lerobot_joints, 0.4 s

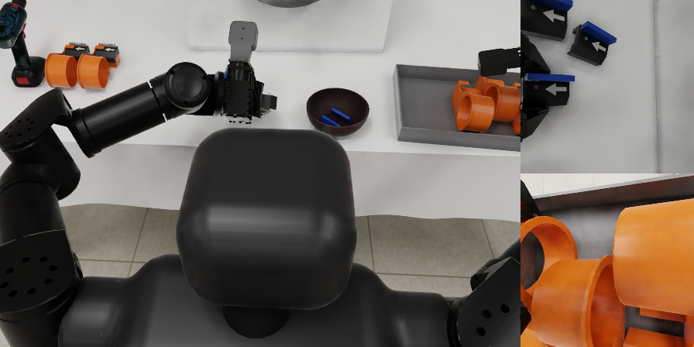R joints -109 -49 121 -47 -8 0 86, 554 -554 34, -2 -19 -98, 99 -12 1, 75. L joints -79 31 -76 -95 127 28 75, 595 48 18, 70 -4 -72, -5 -100 0, 38. Camera -216 -22 685, 68 5 -74, 5 -100 -2
{"right_j1.pos": -108.9, "right_j2.pos": -49.3, "right_j3.pos": 121.2, "right_j4.pos": -46.9, "right_j5.pos": -8.0, "right_j6.pos": -0.3, "right_j7.pos": 85.7, "right_grip.pos": 73, "left_j1.pos": -79.2, "left_j2.pos": 31.4, "left_j3.pos": -75.9, "left_j4.pos": -95.0, "left_j5.pos": 127.3, "left_j6.pos": 28.1, "left_j7.pos": 75.5, "left_grip.pos": 37}

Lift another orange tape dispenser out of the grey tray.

{"right_j1.pos": -111.9, "right_j2.pos": -47.6, "right_j3.pos": 120.8, "right_j4.pos": -43.2, "right_j5.pos": -8.0, "right_j6.pos": -3.0, "right_j7.pos": 89.8, "right_grip.pos": 33, "left_j1.pos": -85.0, "left_j2.pos": 33.8, "left_j3.pos": -77.9, "left_j4.pos": -94.6, "left_j5.pos": 130.3, "left_j6.pos": 34.4, "left_j7.pos": 69.0, "left_grip.pos": 0}
